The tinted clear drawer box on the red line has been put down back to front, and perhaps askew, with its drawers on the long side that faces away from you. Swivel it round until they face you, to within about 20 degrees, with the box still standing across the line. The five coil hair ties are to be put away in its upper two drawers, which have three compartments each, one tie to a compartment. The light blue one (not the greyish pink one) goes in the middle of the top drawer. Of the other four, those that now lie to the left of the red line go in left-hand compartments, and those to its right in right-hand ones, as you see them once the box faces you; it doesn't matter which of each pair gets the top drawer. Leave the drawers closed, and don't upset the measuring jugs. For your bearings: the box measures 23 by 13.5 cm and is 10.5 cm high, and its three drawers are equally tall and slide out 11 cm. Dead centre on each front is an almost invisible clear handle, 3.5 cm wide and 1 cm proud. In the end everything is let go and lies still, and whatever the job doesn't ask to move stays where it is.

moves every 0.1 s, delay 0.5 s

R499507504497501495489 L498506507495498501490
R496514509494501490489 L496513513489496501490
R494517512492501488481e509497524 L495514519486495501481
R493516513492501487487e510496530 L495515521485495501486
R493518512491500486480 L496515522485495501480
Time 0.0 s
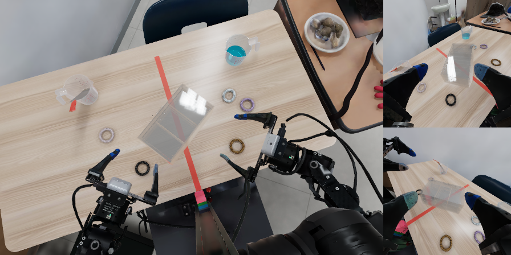C577 R517630275409518537537492593094e588602212 L463635263529529591592517465093e453607165

R493517512491501487486 L496517522485495501486
R494517514492501486480 L495519522484495501480
R494518514492501486486e494509528 L495519522483494501486
R495518516492502486480e491511528 L495518522483494501480
R496519515491502486486 L496518522484495500487
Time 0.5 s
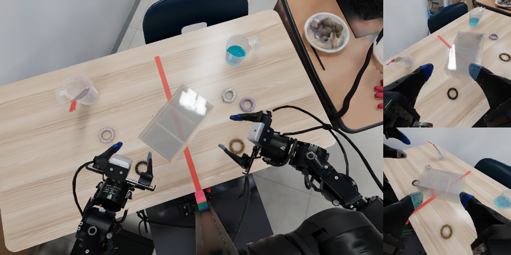C577 R516640280417543536539499592067e589603220 L460642271519552583595513470066e451614174

R495518515491502487480 L495519522484495500480
R494517514492502488486 L496519520484495501486
R496510510495501492492 L499513513489497500492
R496508509496501493487 L499511510491497500487
R497510509495501492487 L497513509490497501488
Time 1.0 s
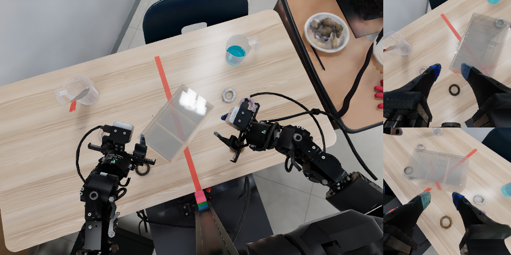C577 R513650287432567529543504590036e585608231 L455651282509574567597508478035e450623193

R496510508495501493492 L498512511491498501493
R498507507496501495500 L499510508492498501500
R499506506497501495490 L500509505493498500490
R499505506498501495490 L500508505494499500491
R498505505498501496500 L499508505494499500500e496495513
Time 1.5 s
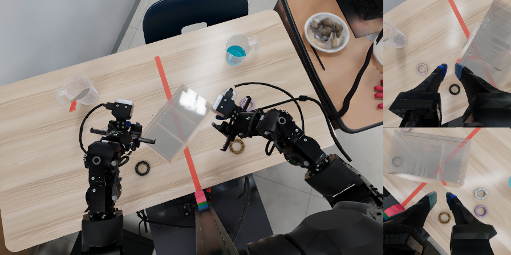C577 R511657291445581522546507589012e578613239 L453657289504586552599505484010e451624208

R498505505498500496500 L499507505494499501500e495495513
R499505506498500496500 L500507504494499501500
R499503505498500497500 L499506502495499500500
R500501503 L501505500
L502503499
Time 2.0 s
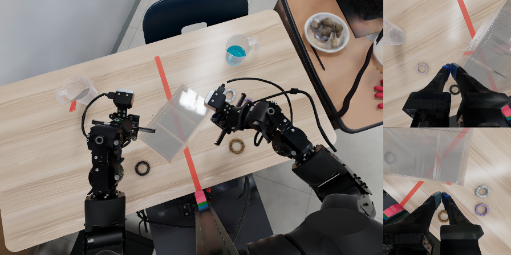C577 R511661293452586518548509587000e573615244 L452660293502591542599504487000e451623217

L502503499
L502503499
L502502499
L502501499
hold
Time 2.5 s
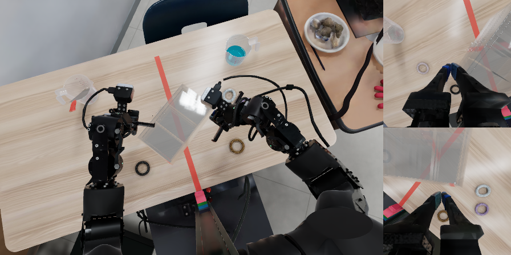C577 R510663295455588516549509587000e571616246 L451661294500592538599504489000e450622221

hold
R500507500 L503508499
R499514500 L504515498
R499520499 L505521497
R499522499 L504524495
R500521500 L503522495
R500519501 L500519494
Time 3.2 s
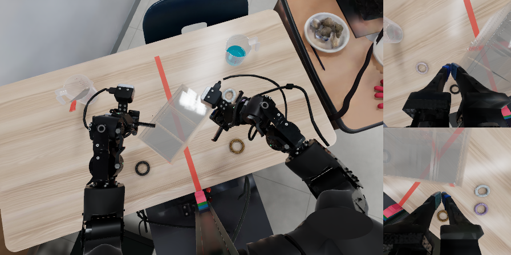C577 R510664295456588516549509586000e570616246 L452663294501592538599504488000e451622220

R498511509 L500512487
R497505515 L501507480501500501500
R492499522501502502500 L505503475503500500500
R489499524501504503500 L508504471502501499500
R483497525501504505500 L514505468503502498500
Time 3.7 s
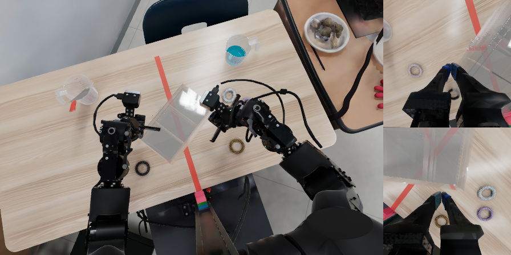C577 R510673295456588516549509586000e567618247 L454672293502593538599503488000e452623218

R480497525500504506500 L519504468504502497500
R476497523500504506500 L524504469504502497500
R475497521500504506500 L526503474504502497500
R473497518500504506500 L529502479505502497500
R472498515500504506500 L531502482505502497500
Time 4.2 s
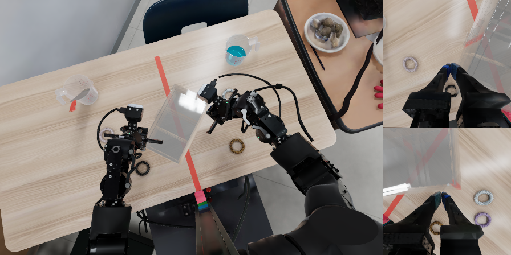C577 R508675304456588517553510584000e561618252 L456673283501590543599504488000e453625207

R470498512500504506500 L534502486505503497500
R469498509499504506500 L535501489505503497500
R469498505499504505500 L533501493505503496500
R470498504500504505500 L531500497505503496500
R472498502500504505500 L529500501506502497500
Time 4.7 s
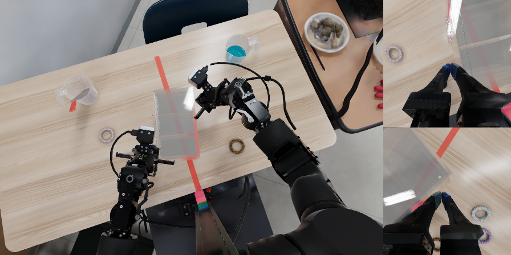C577 R497675314451585520558515580000e550617258 L467675272505586550599503486000e456625193

R473499501499504505500 L529500503506502497500
R472499499498503506500 L530500506506502497500
R472500497498503506500 L528500509506502497500
R474501495498504505500 L526499513507502497500
R474502493498504504500 L522499516507502497500
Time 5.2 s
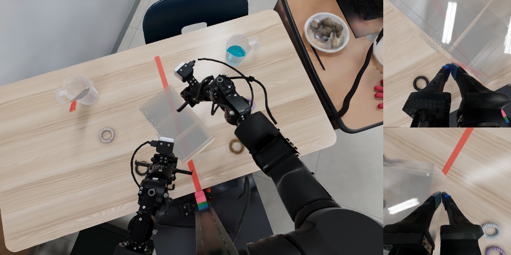C577 R483674319447581525564519574000e538614262 L482676269510582557598500482000e462625189

R475502490498503504500 L519498518507502498500
R476503488498503504500 L516498519506502498500
R480504488497503503500 L512497518506501498500
R484505488497502502500 L509497517506501499500
R489505489 L506497514504500500500e494502513
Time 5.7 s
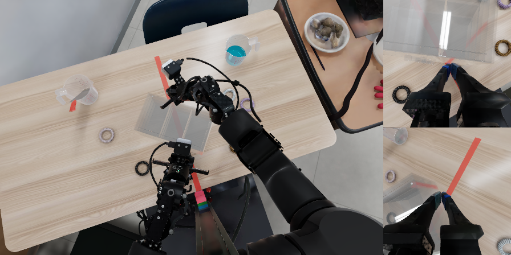C577 R472673319443577528567525570000e530612263 L494677272516577562598496480000e467626190

R493506489498501500500 L504497512503500500500e492502513
R496506491 L501496509503501500500
R498506491 L499498506
R500495493 L500493498498494499514
R500484495 L501488490493489497511
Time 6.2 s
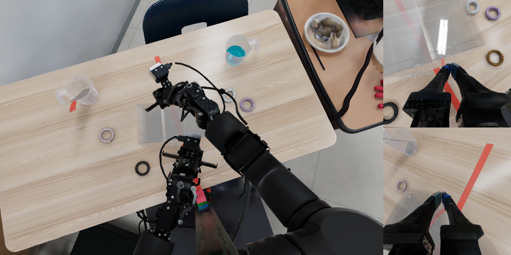C577 R463672316440574530569529566000e525610261 L501678278519573566597495477000e469628195

R508474498500497500514e528509502 L500485486490488496520e501499494
R516467503501497500506e534506506 L494487486490488496512e496499497
R517476504503497498500 L494490492494492497507
R521488500502495498500 L491491494495493497513
R531498497501492497500 L488493491492492497513
